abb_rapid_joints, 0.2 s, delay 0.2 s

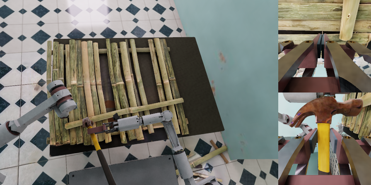R joints 109 -103 -96 -70 72 84 2, 371 138 146, -7 99 -13, 1 -13 -99, 25. L joints -125 -74 150 -101 -36 111 23, 480 260 51, -1 12 -99, -100 -7 0, 2. Camera 256 90 873, 34 -21 -92, -15 -97 17
T_ROB_R: MoveAbsJ [109.2,-103.0,-95.8,-70.4,72.0,84.1,2.2], vmax, fine, tool0;
T_ROB_R: g_MoveTo 24.9;
T_ROB_L: MoveAbsJ [-125.4,-74.3,150.0,-101.1,-36.0,110.8,23.5], vmax, fine, tool0;
T_ROB_L: g_MoveTo 1.9;

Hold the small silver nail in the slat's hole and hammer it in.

T_ROB_R: MoveAbsJ [109.2,-103.1,-95.9,-70.8,71.8,84.2,2.6], vmax, fine, tool0;
T_ROB_R: g_MoveTo 0.0;
T_ROB_L: MoveAbsJ [-125.0,-74.4,150.1,-101.2,-36.0,110.6,23.2], vmax, fine, tool0;
T_ROB_L: g_MoveTo 0.6;
